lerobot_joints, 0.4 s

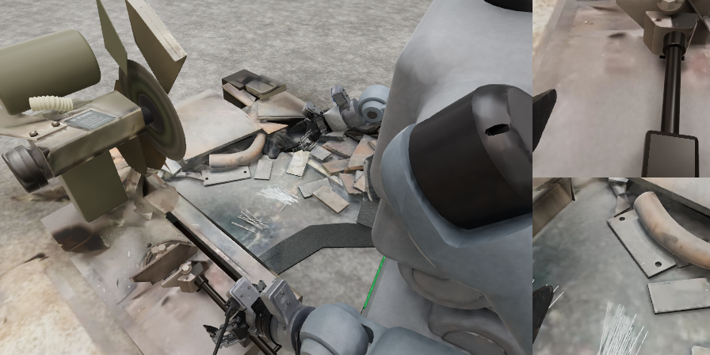R joints -95 54 38 107 27 -18 -13, 421 -333 221, 79 21 -57, 27 -96 3, 101. L joints 115 -74 -30 -123 -10 15 -3, 300 218 217, 80 -10 -59, -14 -99 -2, 101. Camera 34 488 924, 36 -63 -69, -88 -48 -2
{"right_j1.pos": -95.3, "right_j2.pos": 53.6, "right_j3.pos": 38.2, "right_j4.pos": 106.5, "right_j5.pos": 26.9, "right_j6.pos": -18.1, "right_j7.pos": -12.5, "right_grip.pos": 100, "left_j1.pos": 115.2, "left_j2.pos": -73.6, "left_j3.pos": -29.6, "left_j4.pos": -122.8, "left_j5.pos": -10.3, "left_j6.pos": 14.6, "left_j7.pos": -3.0, "left_grip.pos": 100}

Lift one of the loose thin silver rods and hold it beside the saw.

{"right_j1.pos": -93.9, "right_j2.pos": 57.2, "right_j3.pos": 35.2, "right_j4.pos": 104.8, "right_j5.pos": 26.0, "right_j6.pos": -21.1, "right_j7.pos": -7.9, "right_grip.pos": 48, "left_j1.pos": 115.2, "left_j2.pos": -73.6, "left_j3.pos": -29.6, "left_j4.pos": -122.8, "left_j5.pos": -10.3, "left_j6.pos": 14.6, "left_j7.pos": -3.0, "left_grip.pos": 100}
